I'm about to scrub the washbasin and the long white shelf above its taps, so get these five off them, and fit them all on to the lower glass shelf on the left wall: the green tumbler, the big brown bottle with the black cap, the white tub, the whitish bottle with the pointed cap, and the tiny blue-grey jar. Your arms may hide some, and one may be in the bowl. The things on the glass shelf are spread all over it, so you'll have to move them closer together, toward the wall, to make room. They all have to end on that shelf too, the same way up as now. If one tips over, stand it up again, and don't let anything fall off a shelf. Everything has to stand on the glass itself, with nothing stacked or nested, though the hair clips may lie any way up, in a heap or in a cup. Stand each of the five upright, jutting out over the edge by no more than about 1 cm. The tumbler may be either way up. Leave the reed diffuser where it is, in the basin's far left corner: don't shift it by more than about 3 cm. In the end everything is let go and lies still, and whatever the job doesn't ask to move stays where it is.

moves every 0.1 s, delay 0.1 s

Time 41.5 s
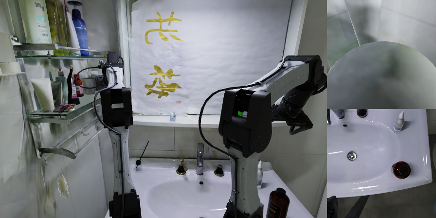C516 R597563389504589546599502487098 L420535483444537574580500560062

L505488496505499500510
L510488494507498499500
L515490484506498499500
L521491475505498499500
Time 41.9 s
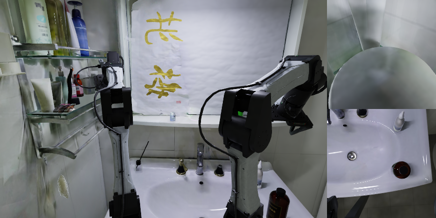C516 R597563389504589546599502487098 L421534481442535573578499562072

L532488464505499499500
L537486457505500499500
L552490459504506501500
L563495465504512502500
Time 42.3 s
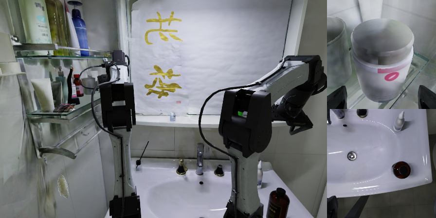C516 R597563389504589546599502487098 L434531468444533576580498559072

L576508479503519501495
L582518491503523500495
L582527498503524500494
L582533501503524499500
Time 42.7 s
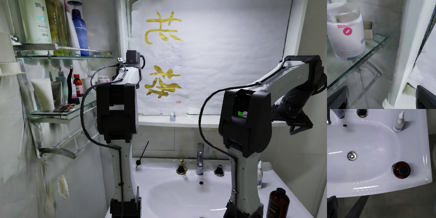C516 R597563389504589546599502487098 L457534463460530586590497543067

L580533500503524499500
L579529498505523499500
L578528496506523499500
L578528494506523499500
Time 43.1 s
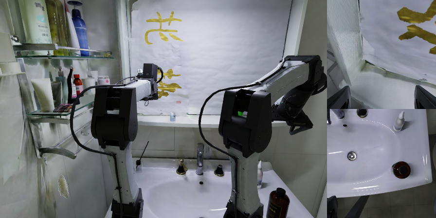C516 R597563389504589546599502487098 L485548462485530594599497517065

L574533494504522500500
L571537495502520500500
L559534494501517501500
L550532494500515501500
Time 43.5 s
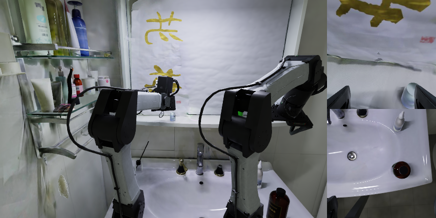C516 R597563389504589546599502487098 L504557460502528596600497499065

L535530495499511502500
L526529495497508502500
L511522496496504502500
L501517497496500502500
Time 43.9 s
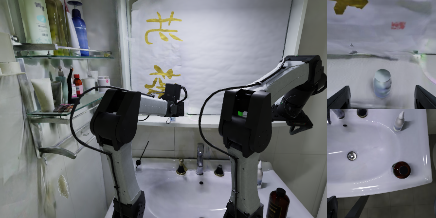C516 R597563389504589546599502487098 L512562458509528596600498492065

L498515497496500502500
L498515497496500502500
L499515497496500502500
L500515496496501502500
L500515496496501502500
L500515497496501502500
L500515496496501502500
L500515496496501502500
L500515496496501502500
L500515496496501502500
L501515496496501502500
L501514496496501502500
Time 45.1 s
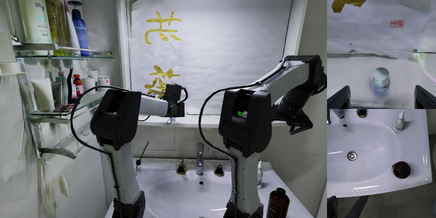C516 R597563389504589546599502487098 L512563458508529595600499492065

L500510497497501501500
L500507498
L500507498
L501507498
L501507498
L501507498
L501507498
L501507498
L501507498
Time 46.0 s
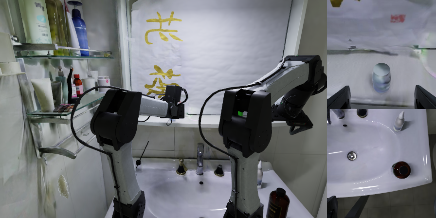C516 R597563389504589546599502487098 L512565458508531595600499492065

L501504498
L501502499
hold
hold
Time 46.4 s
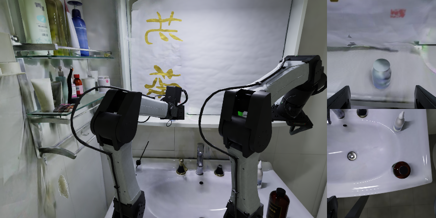C516 R597563389504589546599502487098 L512565458508532595600500492065

hold
L504495510503502498500
L507491521507503497500
L508498532507503497500
L506503540506502498500
L504502539506501498500
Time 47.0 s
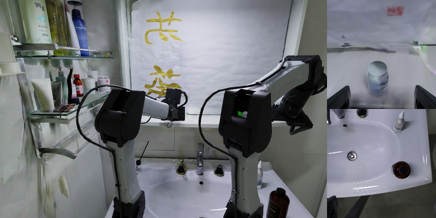C516 R597563389504589546599502487098 L513571464510532594599499489065

L504497535506500498500
L503492527506500498500
L502491522506500498500
L501489516505500498460
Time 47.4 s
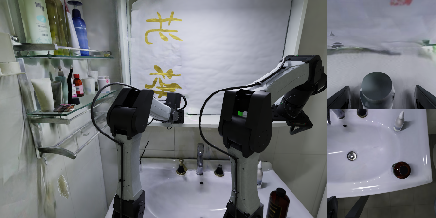C516 R597563389504589546599502487098 L514575471510532594599499490056

L501488512505500498460
L502486510505500498460
L502486509505500498471
L501486509505500498471
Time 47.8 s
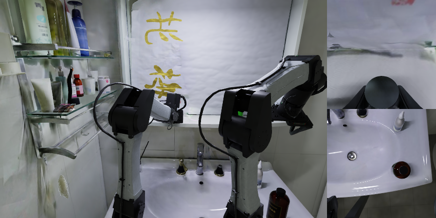C516 R597563389504589546599502487098 L514575472510532594599499489030

L501485509505500498471
L498482504501499500490
L495479499498498502490
L478466495497490501490
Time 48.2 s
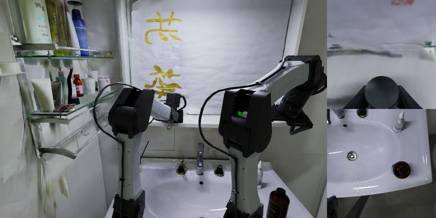C516 R597563389504589546599502487098 L514575472510535593599500490030

L462455490498482499490
L441444481500474498490
L427437474502468498490
L420443468502466499490
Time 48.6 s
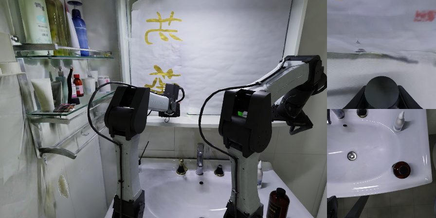C516 R597563389504589546599502487098 L502563468494537593600501506030

L419450464502465499490
L419459461501466500490
L420463460501466500490
L421463458501466501490
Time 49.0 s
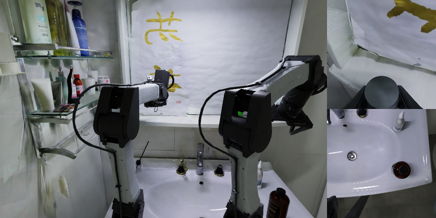C516 R597563389504589546599502487098 L478550459465537586593501537030

L422462455502466501490
L424463453503467501490
L425464451503467501490
L431469455503469501490
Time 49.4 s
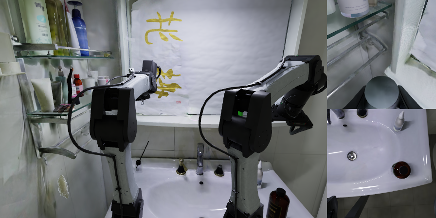C516 R597563389504589546599502487098 L452540447437535569574502567030

L437473461502470502490
L448477466502475502490
L456479472503478502490
L468484480503484501490
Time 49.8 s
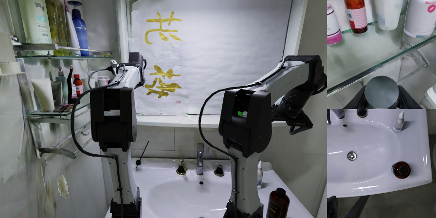C516 R597563389504589546599502487098 L437533438423533554558502581030

L477488487503488501490
L489492494501494501490
L496495498500498501490
L498495500
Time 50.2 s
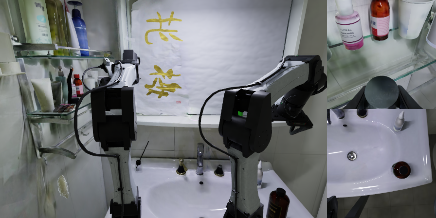C516 R597563389504589546599502487098 L433532436420533549553501585030

L498494500
L498495500
L498495500
L498495500
L498494500
L498494500
L498495499
L498496499
L498496499
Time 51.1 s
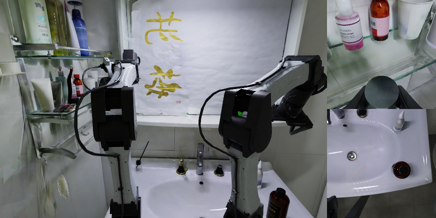C516 R597563389504589546599502487098 L433532436420533549553501585030

L498496499
L498496499
L498496499
L498496499
L498497499
L498498499
L498499499
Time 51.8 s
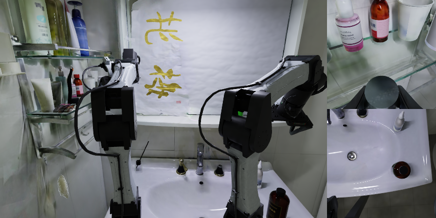C516 R597563389504589546599502487098 L433531436419533549553501585030

L498499499
L498499499
L498499498
L498499498
L499499499
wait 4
L492500510502501501490
L485500521504504501490
L476502527504504501490
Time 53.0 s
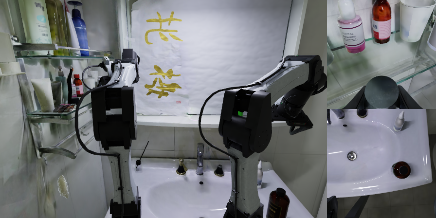C516 R597563389504589546599502487098 L429530437418531548551501586030

L474506531504505501490
L475512530503506500490
L476515529502506500490
L475509528503506500490
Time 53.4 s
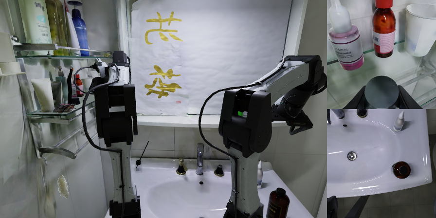C516 R597563389504589546599502487098 L419534443418531548551501586030

L474502528504505501490
L474498527504505501490
L474493526505505501490
L479489522506504501490
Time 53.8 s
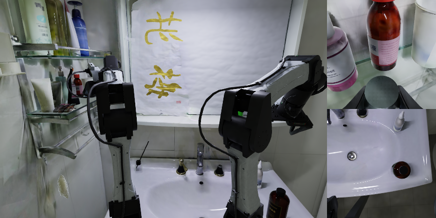C516 R597563389504589546599502487098 L410537449418532547551502586030

L483489519506503501490
L492496512505503501490
L497502506503503500490
L501503504503503500490
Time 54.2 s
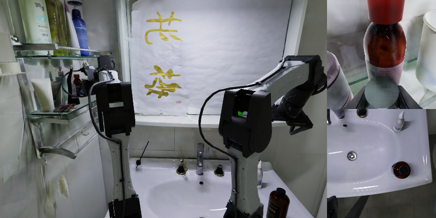C516 R597563389504589546599502487098 L405536452417530547550501587030

L502503504502503500490
L503503503501503499490
L503504502500502499490
L503504502
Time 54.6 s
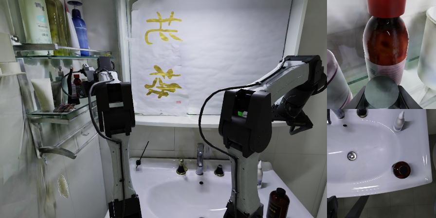C516 R597563389504589546599502487098 L405537452417531547550502587030

L503504502
L503503502
L503503502
L503503502
L503503502
L503503502
L503503502
L503502502
L502500501
hold
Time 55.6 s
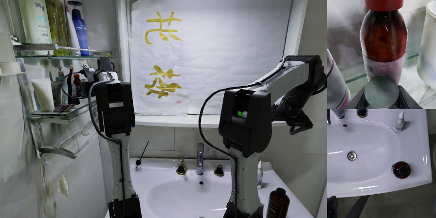C516 R597563389504589546599502487098 L405538452418531547551502586030

L500500499501500500514
L500500499500499500514
L510500492500498499513
L519498485501496499500
L530499475501495499500
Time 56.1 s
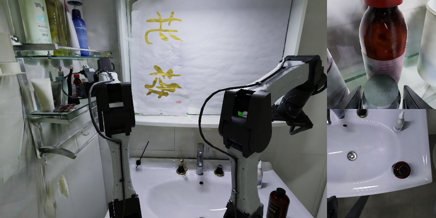C516 R597563389504589546599502487098 L408539451418533547550503586042

L537496467501494500500
L543495460501494500500
L547495456501493501500
L555497460500498501513
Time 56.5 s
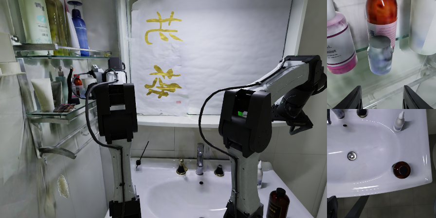C516 R597563389504589546599502487098 L424538441418532548551502586045

L560498464499503501513
L568504475499512501526
L574509483499520500520
L580516495500529499529
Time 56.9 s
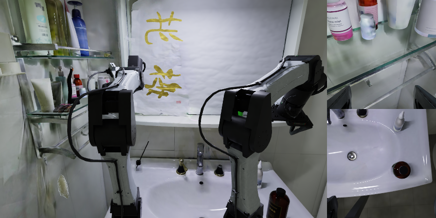C516 R597563389504589546599502487098 L449538435429531563567502574078

L584518504501536498519
L583522508502538497516
L583523511503540497506
L582523510504539497500
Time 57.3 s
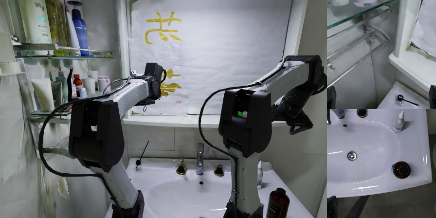C516 R597563389504589546599502487098 L472546435456534583588501547097

L582523509504540497500
L583522508505540496500
L583521506506541496500
L584524504506541495500
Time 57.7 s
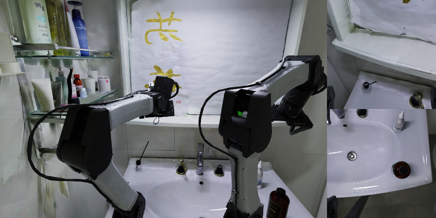C516 R597563389504589546599502487098 L496559436493536593600499508097

L586526502506541495500
L586525499507541495500
L586524496507542495500
L583523491508542494500
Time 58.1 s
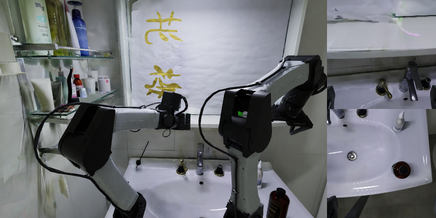C516 R597563389504589546599502487098 L522575434534537586593495465097

L582520488509542493500
L580521483509543492500
L578522480509543492500
L574524476509543491500
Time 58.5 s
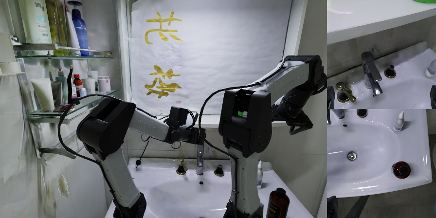C516 R597563389504589546599502487098 L541587431562536570576492436097

L572524473509543490500
L570522471510543489500
L568518470512542488500
L565519468512542487500
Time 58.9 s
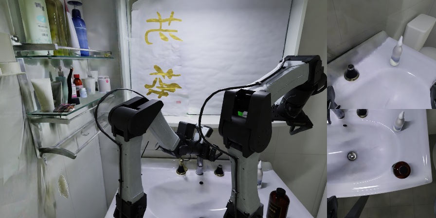C516 R597563389504589546599502487098 L562606422588532535541487410097

L564519468512542486500
L559523466512542485500
L555530462510541486500
L550536459510541486500
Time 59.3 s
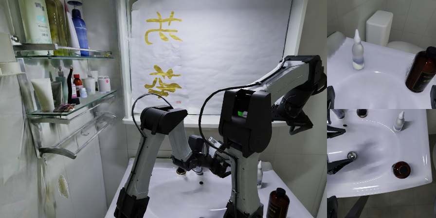C516 R597563389504589546599502487098 L578619415597524505508488401097

L547540457509540486500
L542541458509537486500
L538543459508534487500
L530538464507529488500
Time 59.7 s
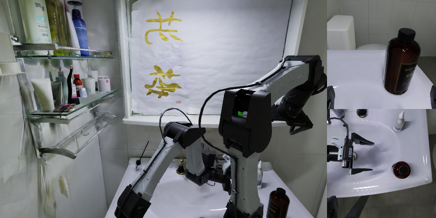C516 R597563389504589546599502487098 L592635405595514471472493404097

L525533469506524490500
L516524478505516493500
L512518485504511495500
L505513494501504498500
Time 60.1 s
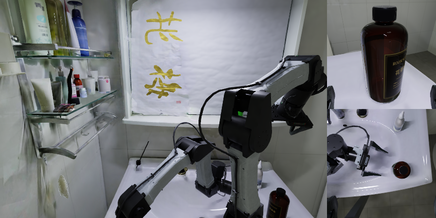C516 R597563389504589546599502487098 L600644399589509455455500411097

L501512502499500501500
L498510502
L498510501
L499510500
L499509499
L499510499
L499510499
L499510499
L499509499
L499510499
L499509500
L499509500
L499509500
L500509499
L512515494497499503500
